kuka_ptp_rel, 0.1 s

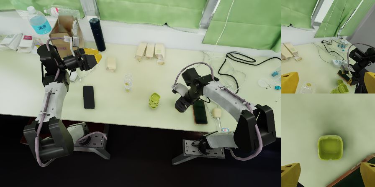R joints 25 79 53 -57 -3 -24, 217 -199 78, 8 9 -99, 75 -66 0, 74. L joints 18 63 45 18 78 -32, 297 233 334, 49 -87 0, -74 -42 52, 79. Camera -161 25 852, 48 1 -88, 7 -100 2

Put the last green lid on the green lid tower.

R: PTP_REL {A1 -0.17, A2 0.31, A3 -0.52, A4 0.78, A5 0.03, A6 -0.06}
R: GRIP(72.6)
L: GRIP(78.4)
